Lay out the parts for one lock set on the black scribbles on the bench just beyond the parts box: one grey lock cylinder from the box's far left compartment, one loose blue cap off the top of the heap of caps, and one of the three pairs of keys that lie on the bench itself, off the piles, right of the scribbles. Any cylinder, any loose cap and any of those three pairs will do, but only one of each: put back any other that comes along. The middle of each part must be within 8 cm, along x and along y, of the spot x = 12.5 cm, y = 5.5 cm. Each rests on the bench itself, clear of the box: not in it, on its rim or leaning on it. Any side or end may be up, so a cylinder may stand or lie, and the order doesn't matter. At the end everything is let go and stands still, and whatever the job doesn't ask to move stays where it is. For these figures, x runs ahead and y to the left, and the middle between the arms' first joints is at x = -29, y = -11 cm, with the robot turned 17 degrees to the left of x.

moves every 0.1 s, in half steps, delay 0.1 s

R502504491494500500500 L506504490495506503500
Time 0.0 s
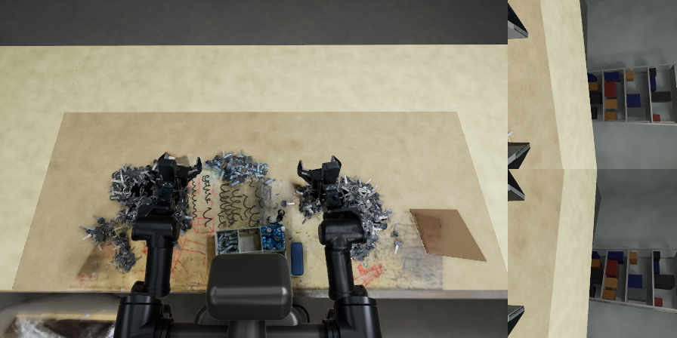C564 R555756392487525596599499514107e567756257 L440753394513523597599504486107e427756259

R504508483490502499500 L514510478488512508500
R508510472484504500492 L525514458480524514489e432482500
R507514464479504500492e534494497 L534520445473532519489e415474507
R509516455474506499487e537492503 L535524435468538525482
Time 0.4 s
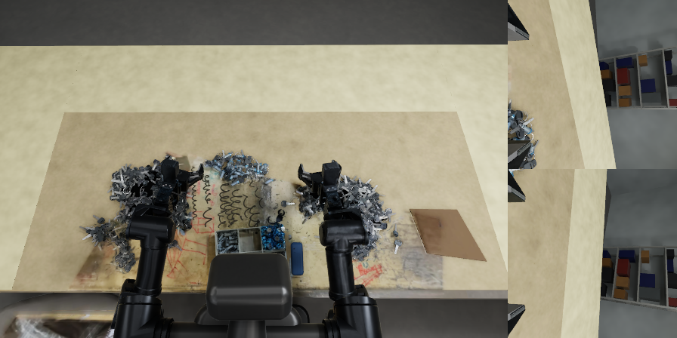C564 R555759387488535593599501512103e568756256 L443756387522536591596508473101e419754260

R516520448470504495491 L544524430465542525488
R513518442467506498486 L541520430465542525483
R515516442466508500490 L543520429464542527489
R510514443466508503485e481498534 L543520431465544528483
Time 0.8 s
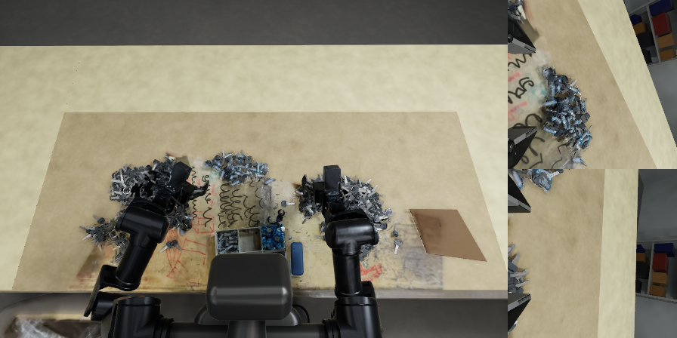C564 R558764377493554584600501508089e571755257 L451763374537560571584511447083e405747265

R513514442467508501490e538486535 L542520433465544525489
R517516443466508500485 L539522430465542525483
R531528429456508496490e587468530 L537522432467542527489
R535532416450510497485e580468529 L537524432464542527483
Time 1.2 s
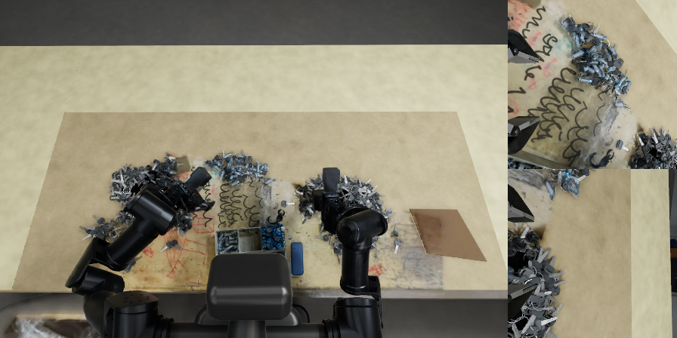C564 R557769365495572569600504503070e574753263 L461769355541585533558504418060e396732282

R539534405443512496490e616452515 L536526433464542527489
R543536397439512498486e663420503 L525520443467542530483
R547544390433512495490e682392500 L531524437465544528489
R551550394437512491488e661388503 L533524436465542528484
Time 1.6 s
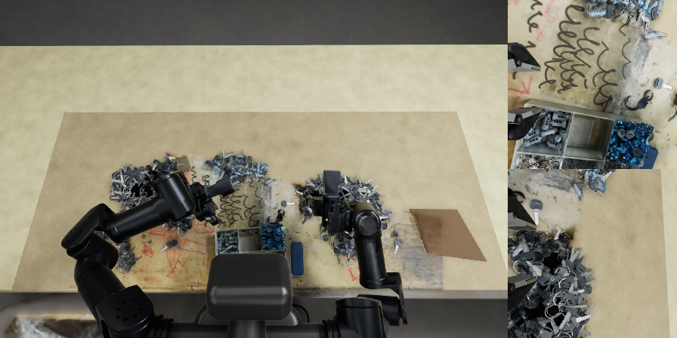C564 R558772354495586551600507499053e590746265 L469775339529596495530486406041e398716300

R549544415449510488492e611404506 L533526436468542528489
R530526449471504491492 L527522450473536522488
R513516469483502496495 L518518460479528519492e565446550
R507510480489502498500e526466509 L510512477488516514494e547456535
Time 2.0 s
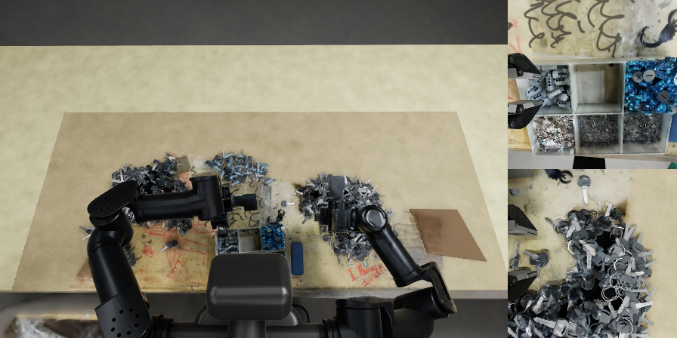C564 R564779339500597522600501492041e610731266 L476780325508594467507466406025e410705314

R508506488491502498500e526464509 L502504494495510509500
R507500495 L500502500497504503500
hold
hold
